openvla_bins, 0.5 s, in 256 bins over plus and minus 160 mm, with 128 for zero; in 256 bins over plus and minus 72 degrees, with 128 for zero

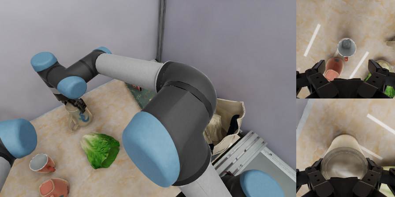R -345 45 762, 0 59 81, 92 31 -23, 78. L -435 182 538, 0 59 81, 39 -75 54, 85. Camera 757, 0 -59 -81

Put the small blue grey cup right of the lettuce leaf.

128 110 104 128 128 128 255 128 128 128 128 128 128 255
